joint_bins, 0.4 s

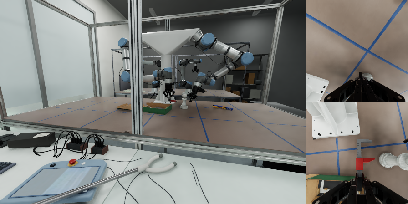R joints 20 -32 82 -95 110 -97, 318 97 98, -10 6 -99, 12 99 4, 16. L joints -6 -74 -117 -144 -83 155, 207 323 65, 19 -33 -92, 87 48 0, 0. Camera 1688 256 341, -95 -23 -20, -24 97 0

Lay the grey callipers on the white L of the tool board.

132 137 126 105 125 64 0 128 128 128 128 128 128 0
